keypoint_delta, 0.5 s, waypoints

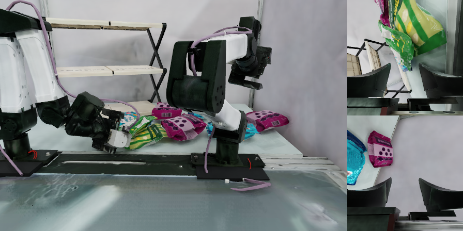R 304 84 798, 42 37 83, 31 -92 25, 84. L -204 277 764, 56 38 74, -22 92 -32, 83. Camera 324, 0 28 96, 100 0 0

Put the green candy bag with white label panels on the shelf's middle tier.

R501500499498500502498500502 L513506515517453510496554476
